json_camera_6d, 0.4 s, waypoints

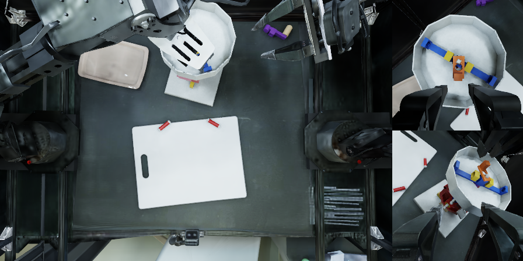R 132 -179 409, -84 22 49, -46 -76 -45, 51. L -29 -173 417, 18 -21 96, 76 65 0, 31. Camera 701, 1 -3 -100
{"right": {"position": [0.132, -0.179, 0.409], "rotation": [-0.278, 0.607, -0.745, -0.464, -0.764, -0.449], "gripper": 0.051}, "left": {"position": [-0.029, -0.173, 0.417], "rotation": [0.625, -0.731, -0.276, 0.761, 0.649, 0.004], "gripper": 0.031}}

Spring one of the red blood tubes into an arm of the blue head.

{"right": {"position": [0.122, -0.154, 0.422], "rotation": [-0.173, 0.778, -0.604, -0.620, -0.562, -0.547], "gripper": 0.045}, "left": {"position": [-0.088, -0.146, 0.413], "rotation": [0.663, -0.712, -0.232, 0.731, 0.682, -0.002], "gripper": 0.032}}
